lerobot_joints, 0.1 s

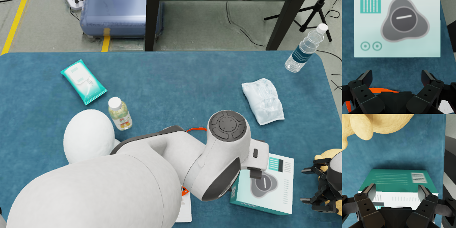R joints -2 -13 -32 -162 17 144 9, 309 -399 121, 8 29 -95, -98 21 -2, 73. L joints -26 15 -23 -133 -11 155 19, 352 -185 119, -4 -23 -97, -98 20 -1, 85. Camera 198 -9 861, 40 1 -91, 3 -100 0
{"right_j1.pos": -2.4, "right_j2.pos": -13.5, "right_j3.pos": -32.1, "right_j4.pos": -162.2, "right_j5.pos": 16.8, "right_j6.pos": 144.1, "right_j7.pos": 9.2, "right_grip.pos": 86, "left_j1.pos": -26.1, "left_j2.pos": 15.4, "left_j3.pos": -22.7, "left_j4.pos": -132.6, "left_j5.pos": -11.4, "left_j6.pos": 154.8, "left_j7.pos": 19.3, "left_grip.pos": 100}

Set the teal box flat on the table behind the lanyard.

{"right_j1.pos": 3.5, "right_j2.pos": -2.7, "right_j3.pos": -35.8, "right_j4.pos": -160.1, "right_j5.pos": 32.1, "right_j6.pos": 146.7, "right_j7.pos": -4.2, "right_grip.pos": 86, "left_j1.pos": -28.0, "left_j2.pos": 21.9, "left_j3.pos": -21.2, "left_j4.pos": -131.6, "left_j5.pos": -9.4, "left_j6.pos": 160.0, "left_j7.pos": 18.0, "left_grip.pos": 100}
